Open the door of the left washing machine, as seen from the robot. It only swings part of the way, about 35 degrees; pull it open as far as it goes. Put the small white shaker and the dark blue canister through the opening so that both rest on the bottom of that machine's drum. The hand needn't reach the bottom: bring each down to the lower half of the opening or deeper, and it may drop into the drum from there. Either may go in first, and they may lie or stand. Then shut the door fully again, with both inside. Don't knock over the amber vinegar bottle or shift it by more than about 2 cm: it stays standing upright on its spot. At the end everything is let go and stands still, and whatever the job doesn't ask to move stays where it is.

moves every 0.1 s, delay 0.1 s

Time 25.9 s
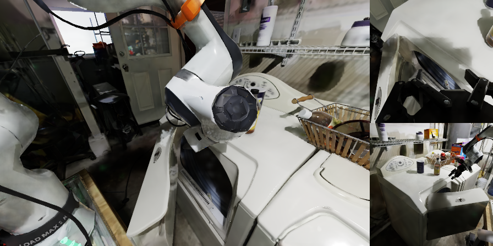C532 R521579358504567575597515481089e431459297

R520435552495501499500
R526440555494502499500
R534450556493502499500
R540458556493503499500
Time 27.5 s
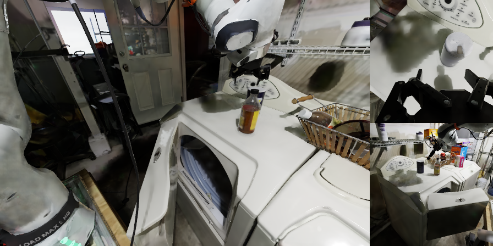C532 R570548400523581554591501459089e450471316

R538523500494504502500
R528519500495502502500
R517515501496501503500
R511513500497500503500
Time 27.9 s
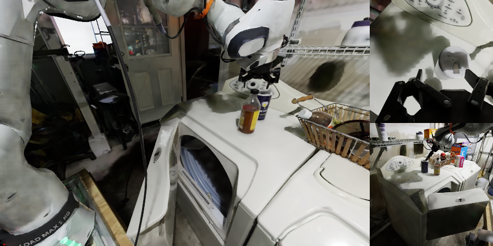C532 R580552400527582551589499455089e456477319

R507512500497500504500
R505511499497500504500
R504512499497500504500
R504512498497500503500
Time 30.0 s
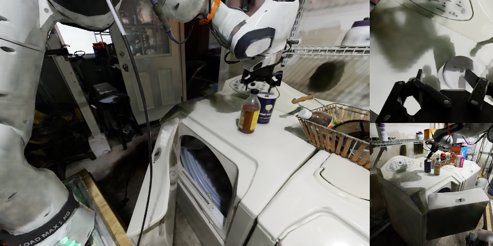C532 R582556398523586546589500454089e460481321

R514487475486506508500
R517493468485506507500
R516505470489505505500
R514513474492503503500
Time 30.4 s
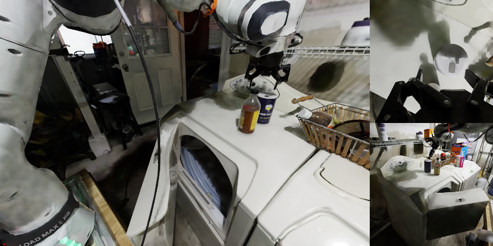C532 R583551389517593531586501450089e461483322

R510516485496502502500
R506515492
R505510498
R504506501
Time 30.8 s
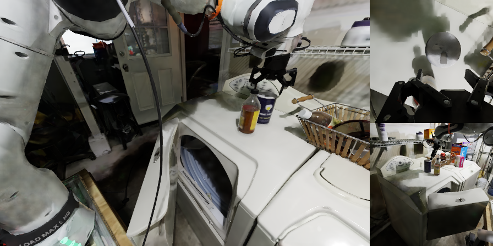C532 R585554383516595526585500447089e462484322

R504503502
R504502502
R504502502
R504502502
R504502502
R504501502
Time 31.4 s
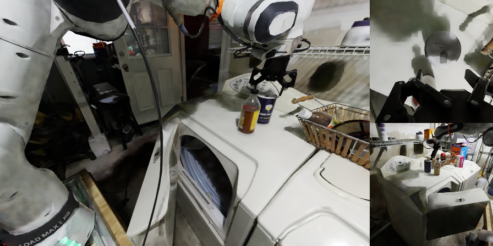C532 R585555383516595525585500447089e463485322

R503500503
R501499503
R500499502
hold
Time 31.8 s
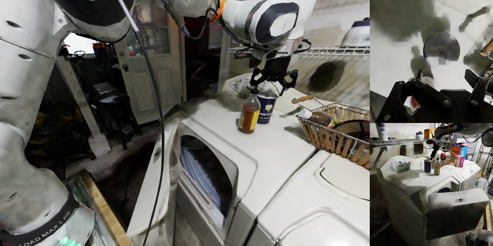C532 R586556383516595526585500447089e464486322

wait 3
R500502501
R500504501
R502510504
R504515505
R507520509
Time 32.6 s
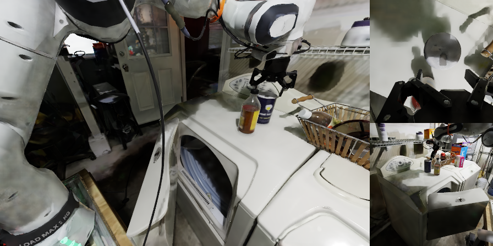C532 R586557384515595526585501447089e464486322

R510522512
R514521516
R516519518
R518516521
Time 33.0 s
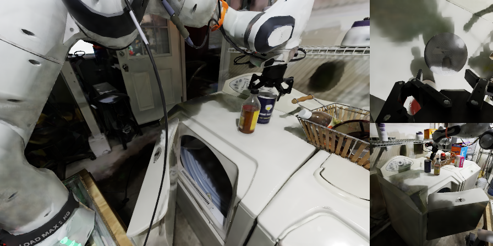C532 R587563386514596525586501448089e466490324

R518513522
R517510521
R515507520
R511505516
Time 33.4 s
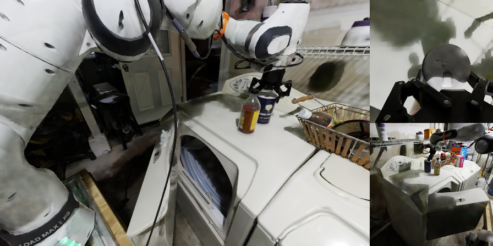C532 R590567391515596525586500448089e470497326

R508502512
R505501508
R503499505
R501499504
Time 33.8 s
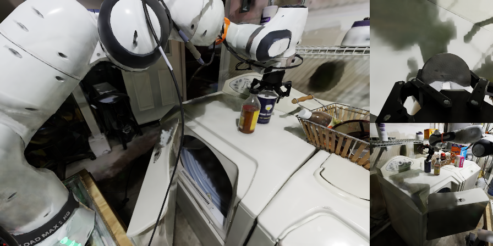C532 R593568394516595525586499448089e472502328

R501499503
R501499503
R500499503
R500499503
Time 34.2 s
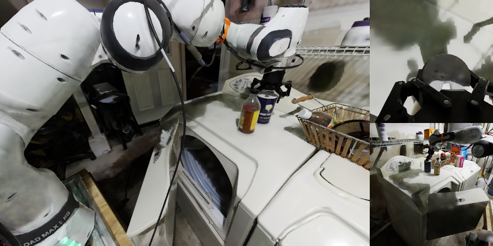C532 R593568394516595526585500448089e473503328

hold
hold
hold
hold
